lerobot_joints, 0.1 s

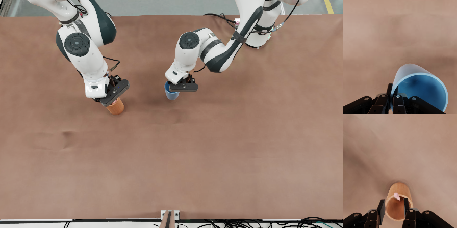R joints 13 8 17 -117 -2 124 -15, 491 -237 224, -1 0 -100, 73 -68 -1, 35. L joints -30 23 -20 -117 9 141 -56, 393 59 111, 1 -7 -100, 2 -100 7, 6. Camera 872 27 1026, -35 -1 -94, 0 100 -1
{"right_j1.pos": 13.0, "right_j2.pos": 8.1, "right_j3.pos": 17.5, "right_j4.pos": -116.8, "right_j5.pos": -1.9, "right_j6.pos": 124.0, "right_j7.pos": -15.0, "right_grip.pos": 40, "left_j1.pos": -30.4, "left_j2.pos": 23.0, "left_j3.pos": -20.4, "left_j4.pos": -117.1, "left_j5.pos": 9.1, "left_j6.pos": 141.1, "left_j7.pos": -56.4, "left_grip.pos": 6}

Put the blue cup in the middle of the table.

{"right_j1.pos": 13.4, "right_j2.pos": 10.1, "right_j3.pos": 17.1, "right_j4.pos": -118.3, "right_j5.pos": -3.6, "right_j6.pos": 127.9, "right_j7.pos": -13.5, "right_grip.pos": 39, "left_j1.pos": -31.7, "left_j2.pos": 27.4, "left_j3.pos": -19.5, "left_j4.pos": -112.0, "left_j5.pos": 10.6, "left_j6.pos": 139.2, "left_j7.pos": -57.5, "left_grip.pos": 0}
